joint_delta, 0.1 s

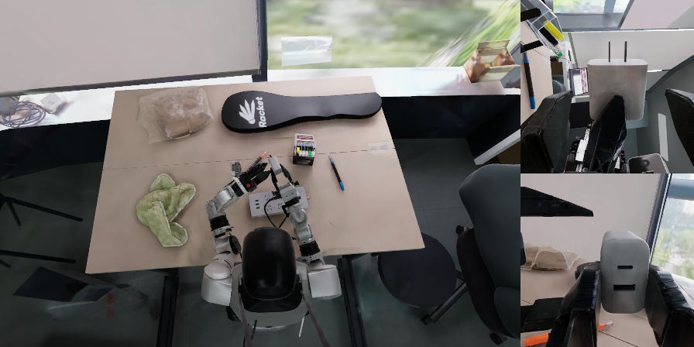R joints -21 -3 11 -13 -4 3 6, 366 -42 169, 89 37 26, 34 -93 17, 29. L joints -49 0 32 23 -100 73 19, 370 -6 168, 52 -84 17, -7 15 99, 69. Camera -29 13 1066, 39 0 -92, -4 -100 -2

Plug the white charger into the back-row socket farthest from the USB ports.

R499481482493517511519471 L519525508482462540528501
